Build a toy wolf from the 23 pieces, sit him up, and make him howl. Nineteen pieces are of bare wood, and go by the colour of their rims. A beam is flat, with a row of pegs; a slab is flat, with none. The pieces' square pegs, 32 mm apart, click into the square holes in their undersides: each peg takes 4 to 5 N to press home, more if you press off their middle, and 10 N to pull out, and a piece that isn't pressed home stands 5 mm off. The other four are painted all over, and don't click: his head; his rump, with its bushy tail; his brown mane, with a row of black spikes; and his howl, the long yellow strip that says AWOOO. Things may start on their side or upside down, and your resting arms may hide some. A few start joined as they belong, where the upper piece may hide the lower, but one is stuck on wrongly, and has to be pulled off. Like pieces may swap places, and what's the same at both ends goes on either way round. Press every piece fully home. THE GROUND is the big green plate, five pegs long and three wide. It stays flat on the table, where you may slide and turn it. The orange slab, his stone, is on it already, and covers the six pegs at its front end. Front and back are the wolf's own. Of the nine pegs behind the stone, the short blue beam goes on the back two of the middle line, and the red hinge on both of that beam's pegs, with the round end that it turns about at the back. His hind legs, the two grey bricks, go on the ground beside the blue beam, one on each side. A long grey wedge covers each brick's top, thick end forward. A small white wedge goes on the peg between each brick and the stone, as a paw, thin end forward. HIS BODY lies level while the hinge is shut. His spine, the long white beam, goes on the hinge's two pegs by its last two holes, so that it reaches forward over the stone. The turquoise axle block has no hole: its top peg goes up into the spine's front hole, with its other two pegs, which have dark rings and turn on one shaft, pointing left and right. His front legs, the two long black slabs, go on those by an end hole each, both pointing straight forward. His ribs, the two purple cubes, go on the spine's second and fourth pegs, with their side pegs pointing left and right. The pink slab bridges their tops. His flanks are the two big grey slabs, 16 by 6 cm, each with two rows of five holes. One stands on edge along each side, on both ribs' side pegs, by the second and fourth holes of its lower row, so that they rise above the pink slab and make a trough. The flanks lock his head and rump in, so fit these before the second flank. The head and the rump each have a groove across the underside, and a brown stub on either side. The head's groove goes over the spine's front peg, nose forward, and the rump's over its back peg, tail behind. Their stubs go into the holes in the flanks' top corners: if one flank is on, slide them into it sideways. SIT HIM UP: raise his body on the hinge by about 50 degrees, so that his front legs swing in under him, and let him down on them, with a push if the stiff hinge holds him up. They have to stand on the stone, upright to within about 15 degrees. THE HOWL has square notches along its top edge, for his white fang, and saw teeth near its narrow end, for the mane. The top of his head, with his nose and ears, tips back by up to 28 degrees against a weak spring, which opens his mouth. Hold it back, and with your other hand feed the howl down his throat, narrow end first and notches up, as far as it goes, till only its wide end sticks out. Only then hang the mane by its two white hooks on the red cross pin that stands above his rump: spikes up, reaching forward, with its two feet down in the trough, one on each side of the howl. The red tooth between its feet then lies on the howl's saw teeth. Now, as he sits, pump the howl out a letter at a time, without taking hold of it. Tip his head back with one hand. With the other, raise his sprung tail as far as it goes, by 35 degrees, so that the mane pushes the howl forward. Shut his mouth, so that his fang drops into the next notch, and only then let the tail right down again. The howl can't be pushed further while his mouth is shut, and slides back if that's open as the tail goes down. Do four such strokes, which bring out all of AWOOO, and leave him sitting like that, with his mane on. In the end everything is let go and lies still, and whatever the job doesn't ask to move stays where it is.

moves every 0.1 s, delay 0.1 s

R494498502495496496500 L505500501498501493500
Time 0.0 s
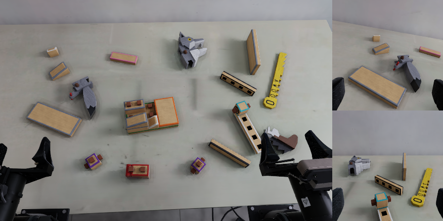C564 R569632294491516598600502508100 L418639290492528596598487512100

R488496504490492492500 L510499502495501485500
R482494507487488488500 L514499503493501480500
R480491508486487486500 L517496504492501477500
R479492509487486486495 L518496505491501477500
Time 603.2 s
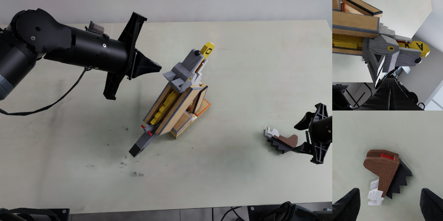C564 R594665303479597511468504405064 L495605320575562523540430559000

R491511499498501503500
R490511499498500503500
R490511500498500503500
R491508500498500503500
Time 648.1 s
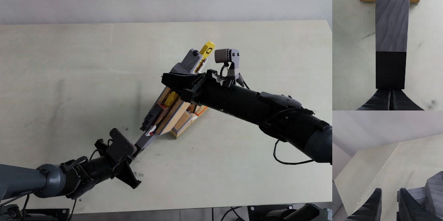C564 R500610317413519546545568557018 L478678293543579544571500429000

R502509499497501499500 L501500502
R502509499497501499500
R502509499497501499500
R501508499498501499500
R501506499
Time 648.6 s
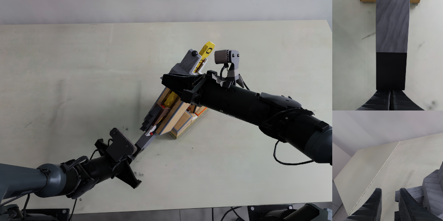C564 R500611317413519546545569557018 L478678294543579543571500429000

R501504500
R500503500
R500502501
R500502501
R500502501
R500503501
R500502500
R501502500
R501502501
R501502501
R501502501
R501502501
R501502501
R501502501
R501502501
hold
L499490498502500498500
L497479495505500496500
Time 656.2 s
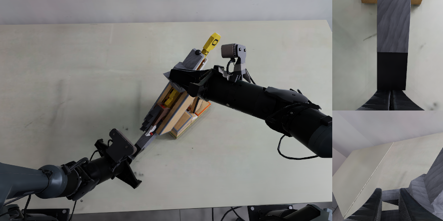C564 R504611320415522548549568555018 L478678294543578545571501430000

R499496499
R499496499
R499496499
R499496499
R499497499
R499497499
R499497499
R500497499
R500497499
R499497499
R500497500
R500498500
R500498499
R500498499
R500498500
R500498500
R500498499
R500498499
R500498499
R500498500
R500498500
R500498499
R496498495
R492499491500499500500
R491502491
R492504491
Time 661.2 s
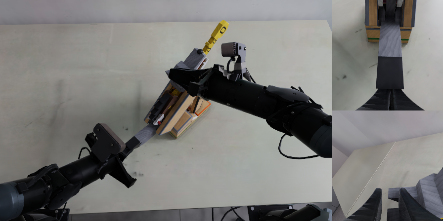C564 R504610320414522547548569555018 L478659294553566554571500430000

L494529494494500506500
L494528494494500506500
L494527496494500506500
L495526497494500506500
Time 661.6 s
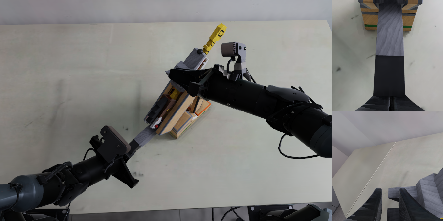C564 R504610320414522547548569555018 L478667294550571550571500430000

L496518497496500504500
L497515498497500504500
L498513499497500504500
L499513499497500503500
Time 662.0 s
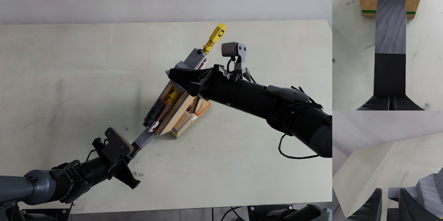C564 R504610320414522547548569555018 L478673293547575547571500430000

L499512500498501503500
L500511500498500503500
L500510501498500502500
L500509501498500502500
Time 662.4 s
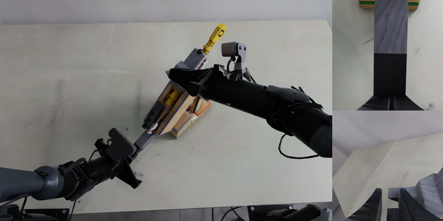C564 R504610320414522547548569555018 L478677294545577545571500429000

L500506500
L499503500
hold
hold
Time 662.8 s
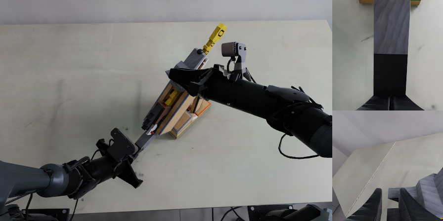C564 R504610320414522547548569555018 L479678294544578544571500430000

hold
L498500497499500501500
L496499495
L496500496
L496500496
L496500496
L496500496
L496500496
L496500496
L496500496
L496500496
L496500496
L496501497
L496501497
L496501497
L497501497
L497501496
L497501496
L496501497
L496501497
L496501497
L496501496
L497501496
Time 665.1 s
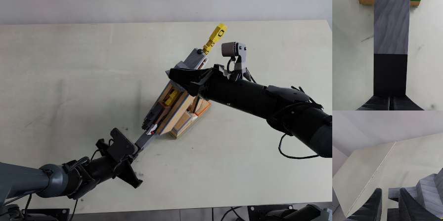C564 R504610320414522547548568555018 L479678294544578545571500430000

L497502497
L497502497
L497502497
L496502497
L497502497
L494502495
L492502493
L492503493
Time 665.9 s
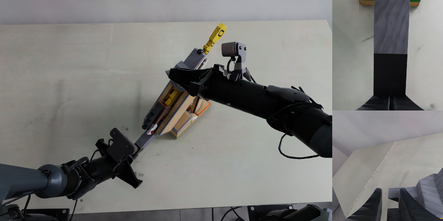C564 R504610320414522547548568555018 L478678294544578545571500430000

L493503494
L494503495
L495504495
L495504495
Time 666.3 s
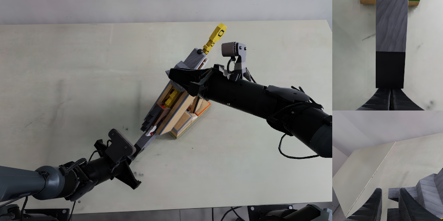C564 R504610320414522547548568555018 L478677293544578545571500430000

L495504495498500502500
L495504496
L495504495498500502500
L495504495498500502500
L495504495
L495504495
L495504495498500502500
L495504496
L495504496
L495504495
L495504495498500502500
L495504495
L495505496498500502500
L495505496498500502500
L495505496498500502500
L495505495498500502500
L495505495498500502500
L495505495498500502500
L495505496498500502500
L495505496498500502500
L496504496
L496504496
R498501498 L496504496
R496501496499499501500 L496504496
R494503494 L495504496
R493506493 L495504496
R492509492 L496504496
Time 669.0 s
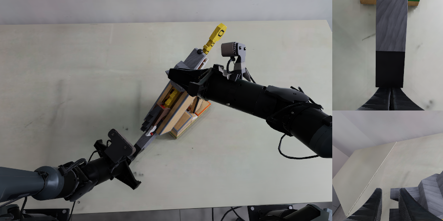C564 R503609319414521547547569556018 L478677293544578545571500430000

R493512492 L496504496
R495512494 L495494498500500500500
R498511497 L495483499503500499500
R500510498 L495474497504500497500
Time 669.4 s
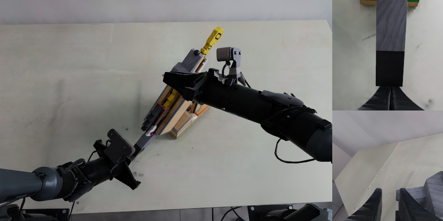C564 R501609317413519546545569557018 L477676293545577545571500430000

R500510498 L497470497505501496500
R500510498 L498467499506500495500
R500510498 L500467501506500494500
R500510498 L502466503506499494500
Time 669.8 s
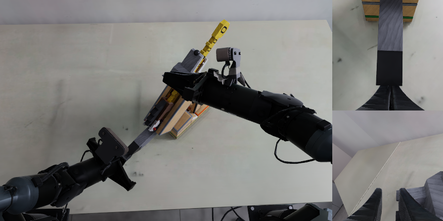C564 R501609317413519546545569557018 L476666292549572549571500429000

R500510498 L504467504506499494500
R501510498 L503478504504500496500
R501509499 L503488502
R504506503 L502495501
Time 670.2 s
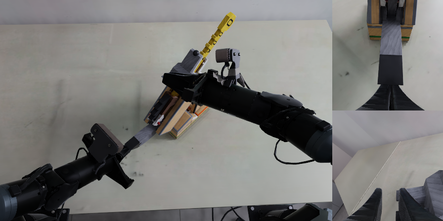C564 R500610317413519546545569556018 L477657293553566554571500430000

R507503506 L502497501
R509501507 L502497501
R509499508 L502497501
R508498508 L502497501
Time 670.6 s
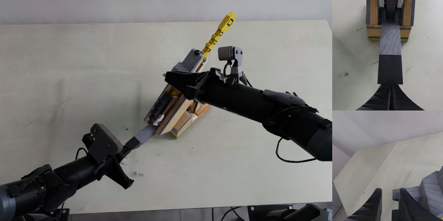C564 R502610318414520547546569555018 L477657293553566553571500430000

R508497508 L502497501
R505497506 L502498502
R502499503 L502498502
L501509500499500502500
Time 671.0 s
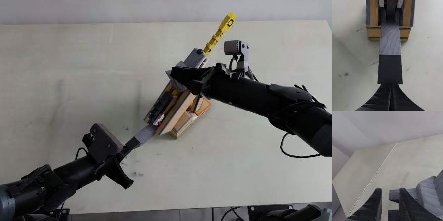C564 R504609320414521547547569555018 L477657293553566553571500430000

R500501502 L499520498497500504500
R500501502 L498530499495500506500
R500501502 L498534499494500506500
R500501502 L499524500496500504500
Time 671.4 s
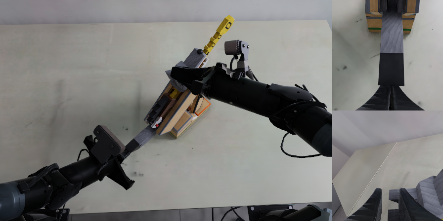C564 R505609320414521547547569555018 L476663292550570551571500430000

R500501502 L501521501497500503500
R500501502 L502520503497500503500
R499501502 L502521503497500504500
L502514503498500502500
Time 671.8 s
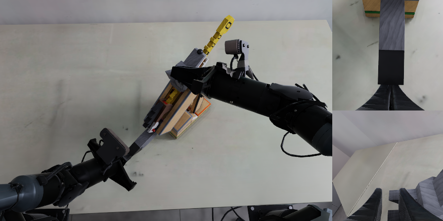C564 R505608320414521546546569555018 L476670292546575547571500430000

L503511504499500502500
L504509504499500501500
L503510504
L503510503499500501500
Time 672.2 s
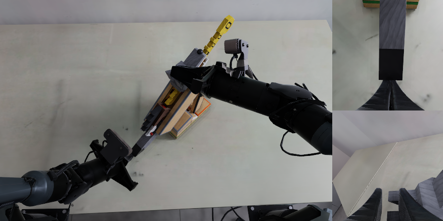C564 R504609321414521546546569555018 L476674292545577546571501430000

L502511502498500502500
L501511501498500502500
L500511501498500502500
L500509501
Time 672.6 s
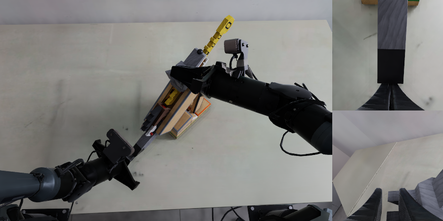C564 R504609321414521546546569555018 L477676293544578545571500430000

L500506501
L500504501
L499504500
L499504500
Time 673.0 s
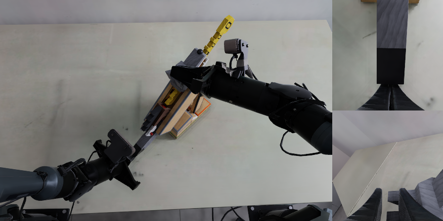C564 R504609321414521546546569555018 L477677293544578544571500429000

L499504500
L499504500
L499505500
L499504500
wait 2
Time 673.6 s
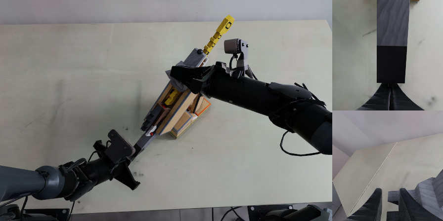C564 R504609321414521546546569555018 L477678293543579544571500430000

hold
R496503496
R492505493
R491507492
R493510492
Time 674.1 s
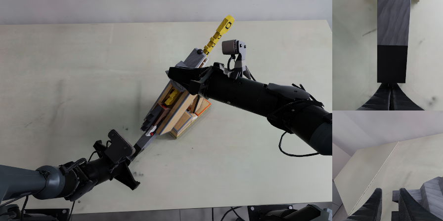C564 R503608320413520545545569556018 L477678293543579544571501430000

R495512493
R495514493
R498512495 L501489499502500498500
R500510497 L502478498504500496500
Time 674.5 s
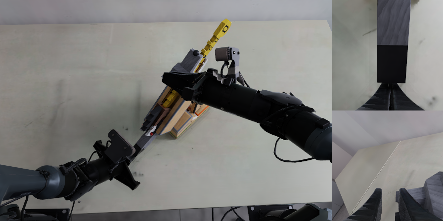C564 R500610317413519545545569557018 L477678293543579544571500430000

R502509499 L500469497506501495500
R503509499 L497467495506500495500
R503509499 L498464497507500494500
R503509499 L500463499507500493500
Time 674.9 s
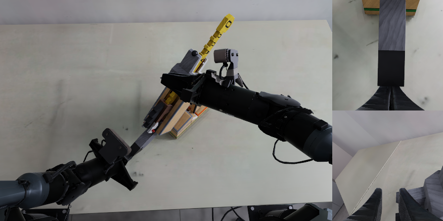C564 R500610317413519545545569557018 L476670292547574548571501430000

R502509499 L502463501507501493500
R502508499 L504463503507501493500
R503507500 L504474503505500495500
R503506500 L503485502502500497500
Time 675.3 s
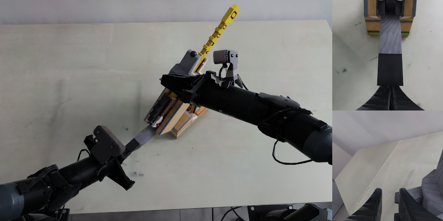C564 R500611317413519546545569556018 L477659293552567553571501429000

R506503503 L502491501
R509501506 L502493500
R510498507 L502493500
R510495508 L502494500
